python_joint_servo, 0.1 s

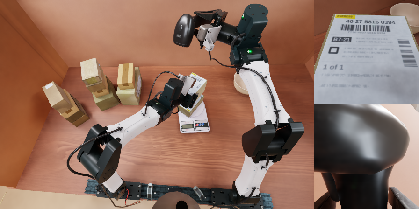R joints 7 117 122 0 -52 -69, 533 -59 470, 53 85 5, 21 -19 96, 55. L joints -36 102 71 2 1 0, 425 -57 199, 70 -52 -49, -60 -80 1, 79. Camera -3 3 822, 49 12 -86, 7 -99 -9
right.servo_j([0.117, 2.035, 2.126, -0.002, -0.908, -1.202])
right.gripper.move(0.055)
left.servo_j([-0.632, 1.774, 1.232, 0.032, 0.020, -0.001])
left.gripper.move(0.079)

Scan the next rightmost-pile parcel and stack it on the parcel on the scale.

right.servo_j([0.108, 2.033, 2.158, -0.012, -0.899, -1.195])
right.gripper.move(0.015)
left.servo_j([-0.640, 1.831, 1.210, 0.101, 0.018, 0.006])
left.gripper.move(0.062)
